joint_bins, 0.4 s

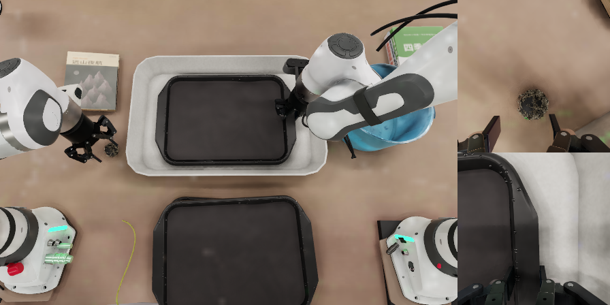R joints 24 21 17 -139 -2 164 41, 369 -177 25, 0 11 -99, 2 -99 -11, 34. L joints -23 -2 -8 -170 -44 158 -38, 240 373 41, -17 -20 -96, 78 -63 -1, 62. Camera 1 3 860, 28 1 -96, 2 -100 0

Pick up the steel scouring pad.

128 128 128 128 128 128 128 0 127 132 128 129 123 130 132 180
